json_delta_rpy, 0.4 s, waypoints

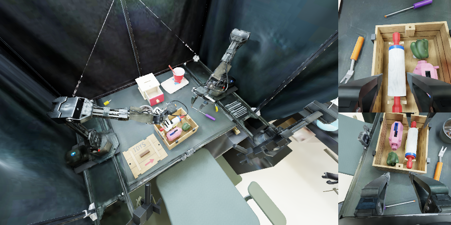R -126 -147 159, -18 66 -73, 97 26 0, 40. L -105 26 129, 12 -59 -80, -99 -8 -8, 39. Camera -434 216 837, 45 -26 -85, -50 -87 0

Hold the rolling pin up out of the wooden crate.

{"right": {"position": {"x": 0.2, "y": -0.3, "z": 0.1}, "grip": 0.67}, "left": {"position": {"x": 4.3, "y": -13.4, "z": -8.0}, "rotation": {"roll": 0.9, "pitch": -0.2, "yaw": 0.0}, "grip": 0.64}}
